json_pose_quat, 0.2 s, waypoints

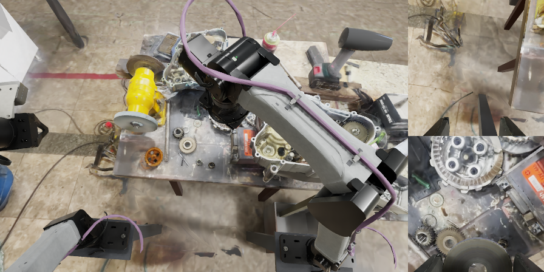R 312 -33 216, 25 -6 -97, -57 -82 -9, 42. L 216 394 251, 40 6 -91, 17 -99 0, 30. Camera 51 3 723, 35 2 -93, 7 -100 0
{"right": {"position": [0.312, -0.033, 0.216], "rotation": [0.008, -0.945, 0.301, -0.128], "gripper": 0.042}, "left": {"position": [0.216, 0.394, 0.251], "rotation": [0.015, -0.975, -0.082, -0.207], "gripper": 0.030}}

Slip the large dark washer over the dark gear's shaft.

{"right": {"position": [0.306, -0.082, 0.279], "rotation": [0.026, -0.943, 0.296, -0.147], "gripper": 0.000}, "left": {"rotation": [0.016, -0.974, -0.082, -0.208], "gripper": 0.031}}
